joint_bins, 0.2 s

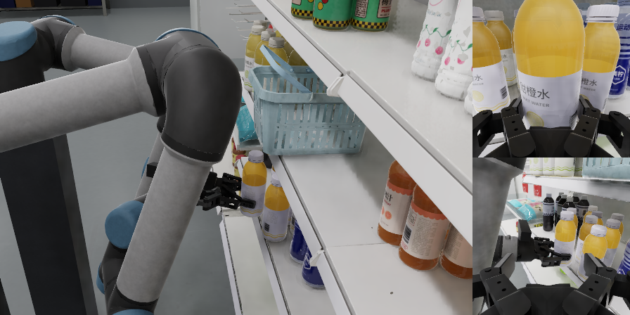R joints -171 -11 123 -269 -42 -17, 405 87 -79, 50 83 -26, 86 -51 0, 85. L joints -202 10 103 -277 -81 -3, 556 258 -225, 94 -22 -26, -23 -97 0, 62. Camera 358 -879 506, 12 88 -47, 99 -14 0

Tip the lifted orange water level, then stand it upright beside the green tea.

128 128 128 128 128 128 255 121 130 137 117 108 135 66
